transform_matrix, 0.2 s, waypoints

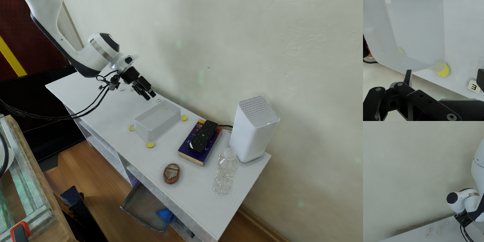R 574 19 58, 23 -65 -72, 13 75 -64, 88. Camera 191 -573 577, 50 51 -70, 70 -72 -3
matrix: -0.966 0.128 0.225 0.574 -0.052 0.754 -0.655 0.019 -0.254 -0.644 -0.722 0.058; gripper: 0.088

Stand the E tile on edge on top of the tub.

matrix: -0.960 0.138 0.244 0.598 0.061 0.953 -0.297 0.032 -0.274 -0.270 -0.923 0.065
